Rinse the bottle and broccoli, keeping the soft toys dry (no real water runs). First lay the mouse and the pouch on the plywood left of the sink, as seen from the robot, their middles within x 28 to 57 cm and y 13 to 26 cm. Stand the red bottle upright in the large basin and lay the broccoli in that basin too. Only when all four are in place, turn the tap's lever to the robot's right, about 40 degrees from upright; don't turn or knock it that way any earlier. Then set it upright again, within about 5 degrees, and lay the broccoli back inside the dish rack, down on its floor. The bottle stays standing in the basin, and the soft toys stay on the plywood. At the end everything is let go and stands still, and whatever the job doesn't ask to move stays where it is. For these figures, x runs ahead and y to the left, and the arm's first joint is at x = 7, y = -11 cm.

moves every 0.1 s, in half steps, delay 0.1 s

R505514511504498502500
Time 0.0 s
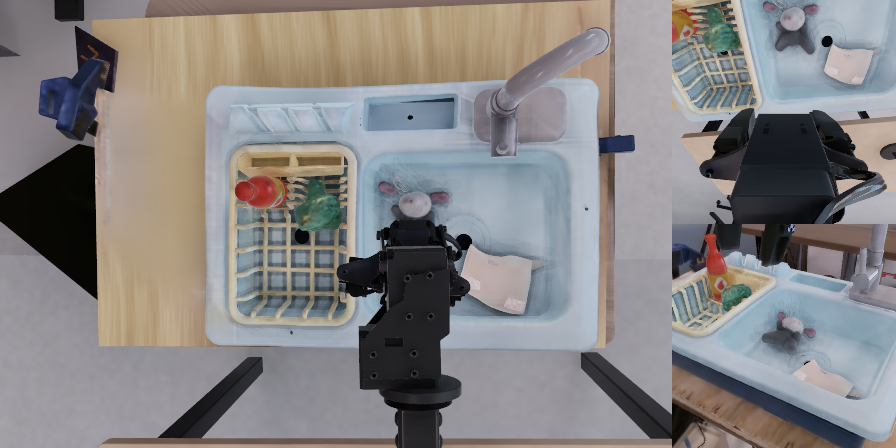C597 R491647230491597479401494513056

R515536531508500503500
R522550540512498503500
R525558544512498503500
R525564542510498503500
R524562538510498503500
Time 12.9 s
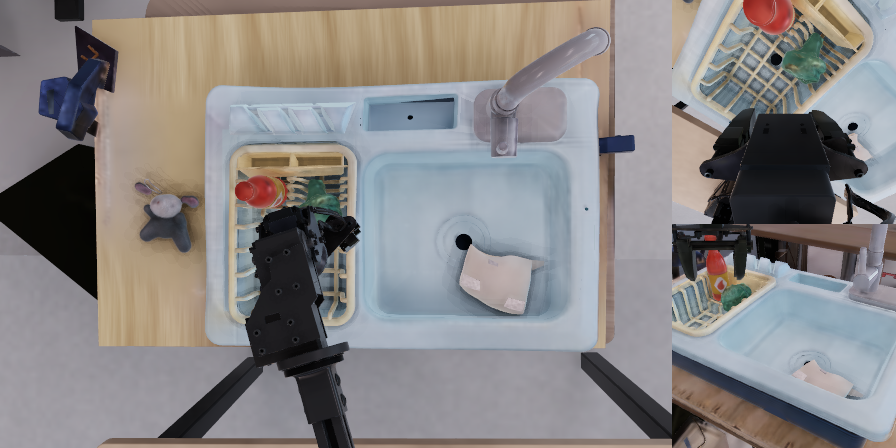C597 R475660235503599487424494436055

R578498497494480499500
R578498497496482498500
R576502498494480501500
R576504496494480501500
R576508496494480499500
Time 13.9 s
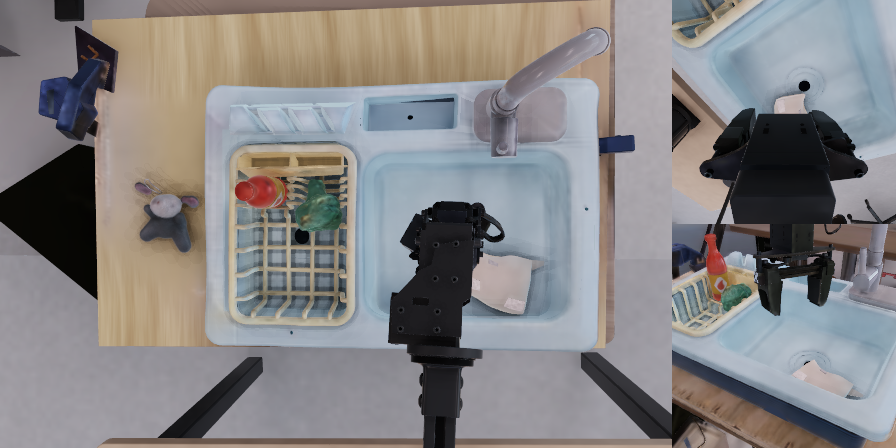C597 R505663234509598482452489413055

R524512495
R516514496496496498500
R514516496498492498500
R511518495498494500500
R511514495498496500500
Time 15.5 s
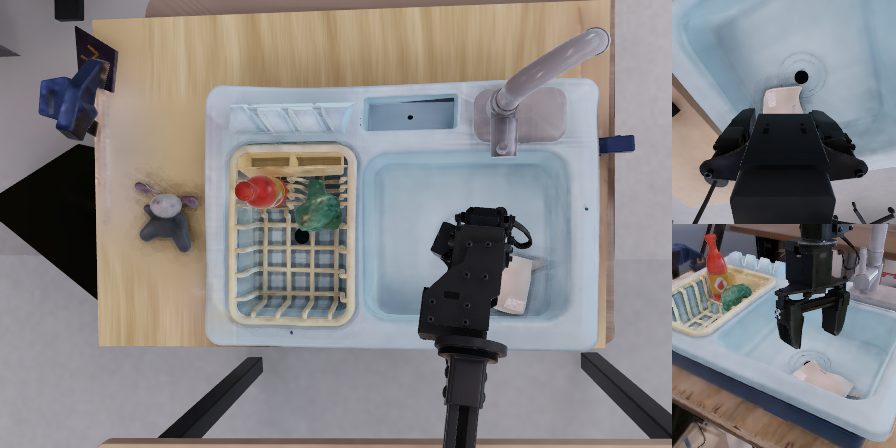C597 R510670232510598481457487410055

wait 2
R502516496
R503532494500498498500
R503544490
R503544490
R503528492
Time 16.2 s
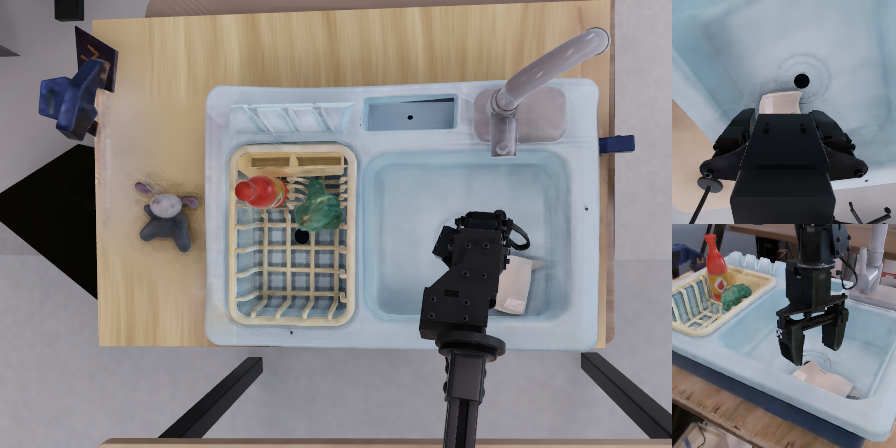C597 R511677231511598482459488410055

R503522494
R501522494
R501520492
R502516496
R502516496
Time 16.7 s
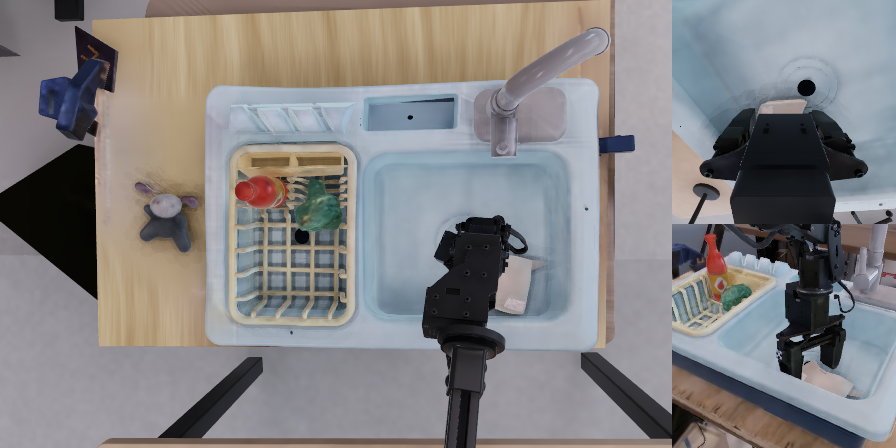C597 R511683230511598481459487410055

R502514496
R502508502506500497500
R501502508513500493500
R499500508517502492500
R497502508519502492500
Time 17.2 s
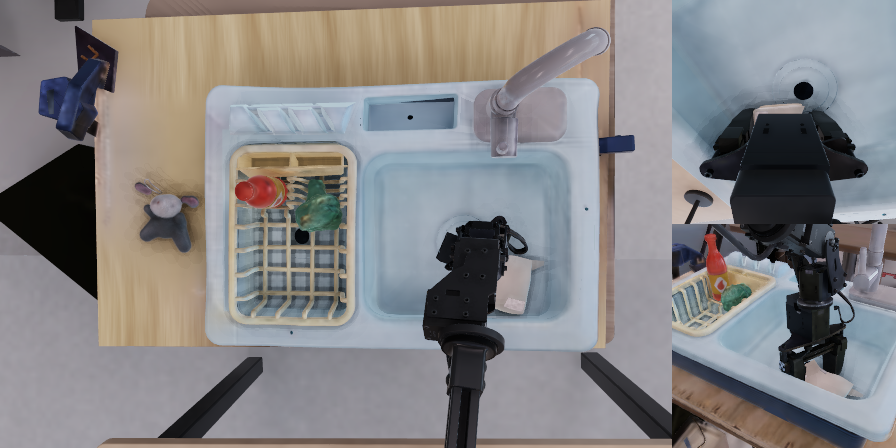C597 R512686231514598486459493409055

R498502502510502495460
R496498500502502498460
R496498500502500500460
R496498498500500500462
R496498500500500500462
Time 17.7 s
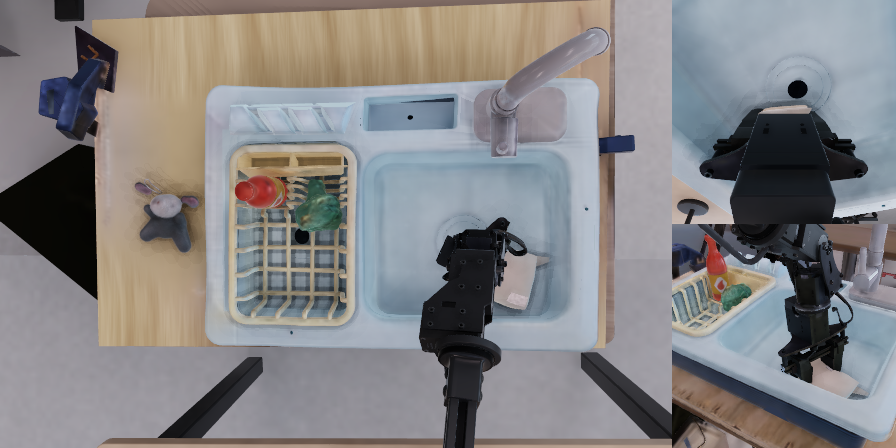C597 R513686231517598492458500409038

R496498500502502500462
R496498498
R496500500
hold
hold
hold
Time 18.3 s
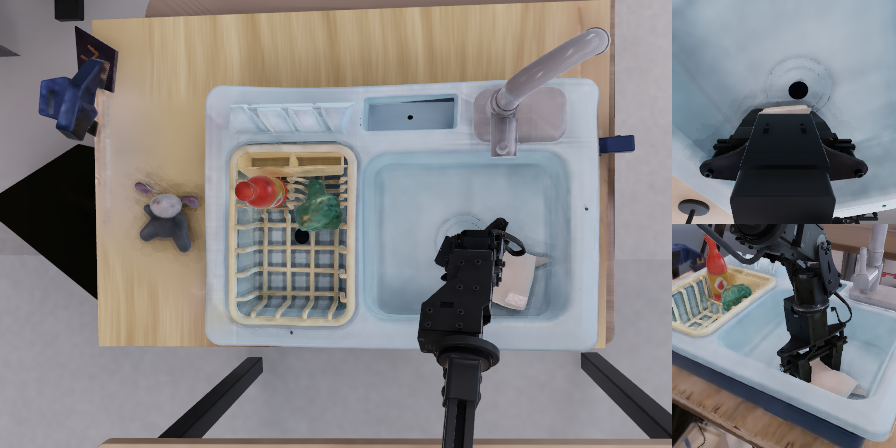C597 R513686231517598492458500409038

hold
R498486500
R498472500
R494452503
R488438503
R473434509
R457440509
R443452508
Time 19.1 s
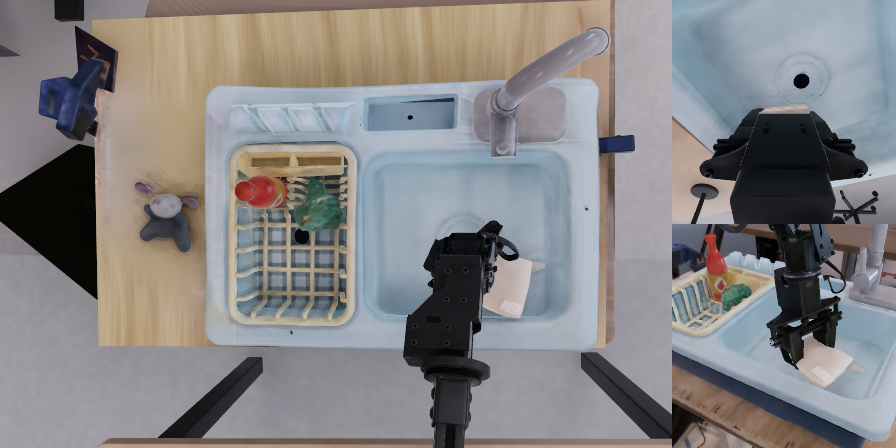C597 R508675231518598491458500409038

R437460509
R432466505
R430472504
R428476504
R428478502
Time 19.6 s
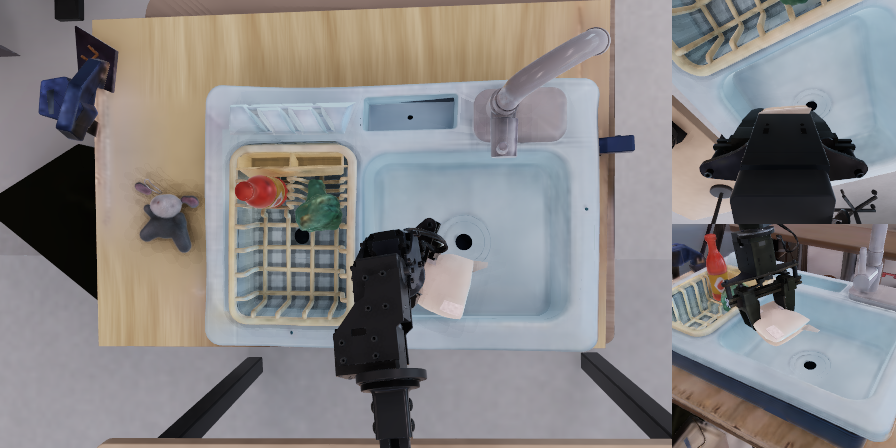C597 R494668232518598492457501410038

R426482500
R426484500
R426486500
R427488498
R425490496
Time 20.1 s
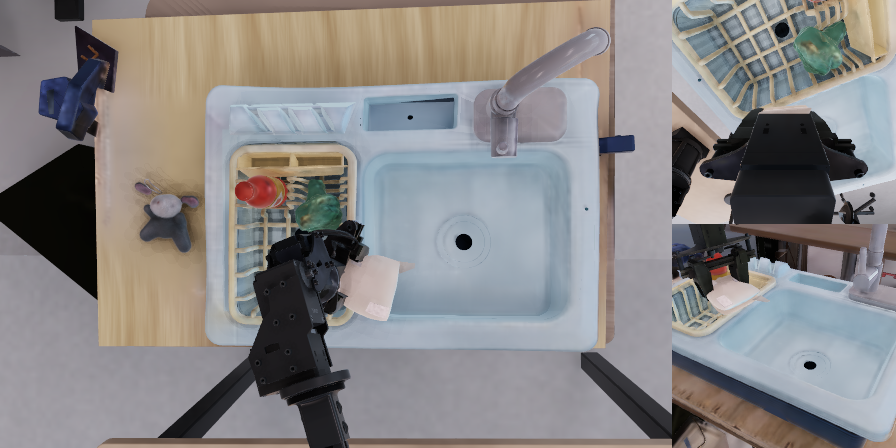C597 R475663231518598495457503410038

R425490496
R425492496
R425492496
R427494494
R427496494
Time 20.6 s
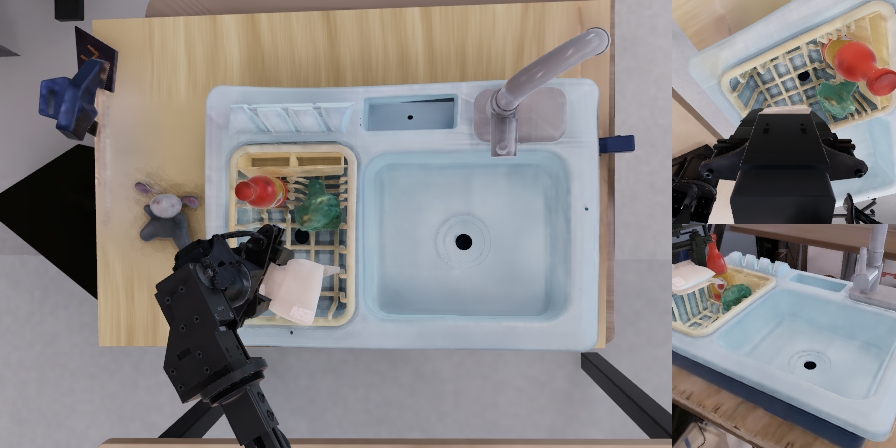C597 R457661231517598495457503410038

R427498492
R427500492
R426504490
R426508490
R426514490
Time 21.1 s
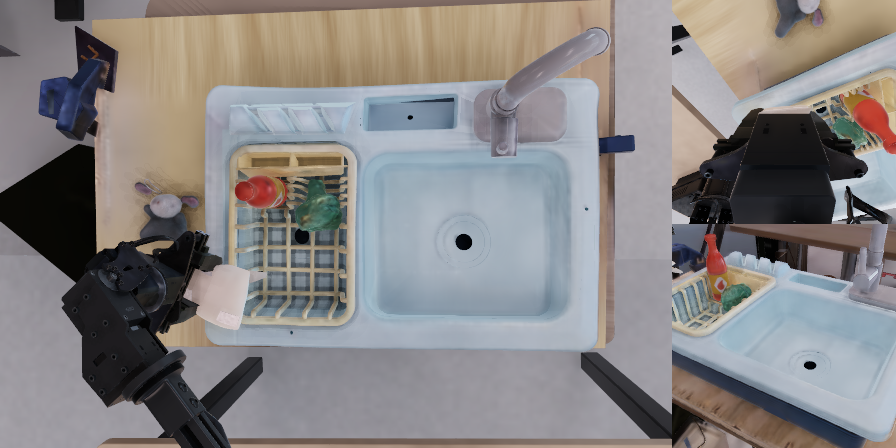C597 R439661229516599495457503410038

R428518490
R434528489
R439536491
R447548492
R453558493
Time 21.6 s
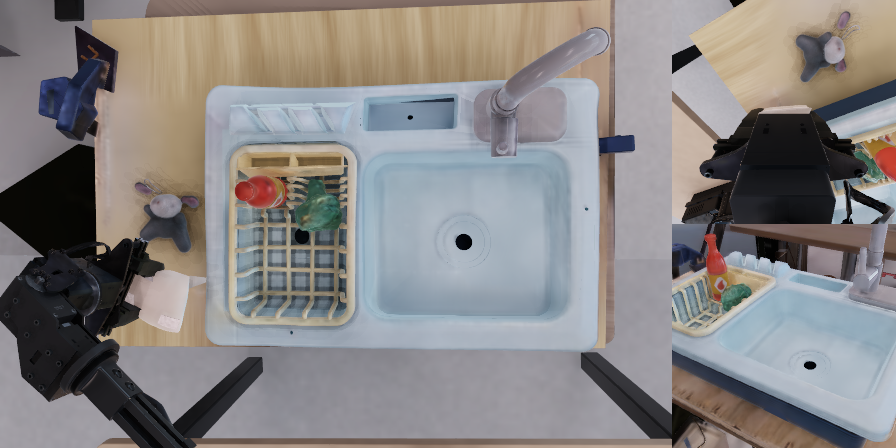C597 R425667227517598494457502410038

R467564494
R476564499
R488540499
R492536499
R492538499
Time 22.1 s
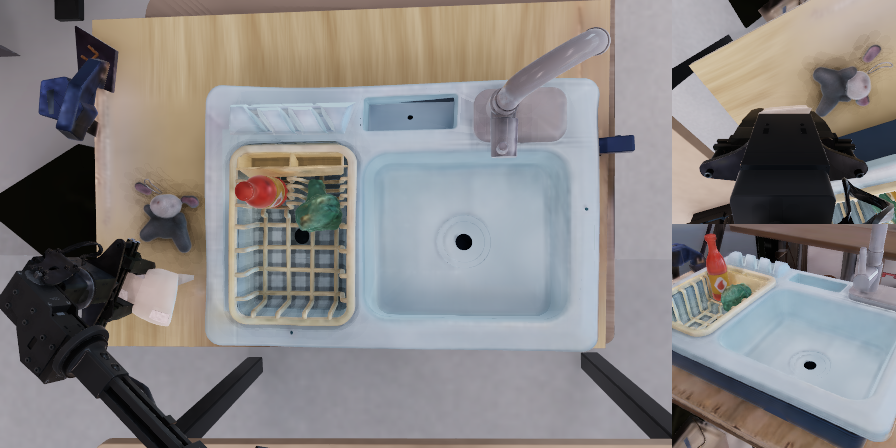C597 R418680227516599495458502409038

R496542496
R498526496
R500520498
R500520500
R500522500
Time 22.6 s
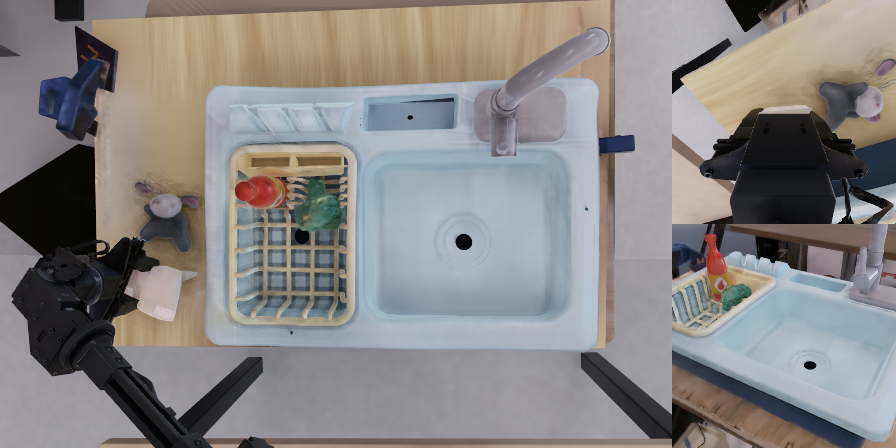C597 R417686227517598495458502409038

R500520498
R500514498
R500512500
R500514500
R500518500
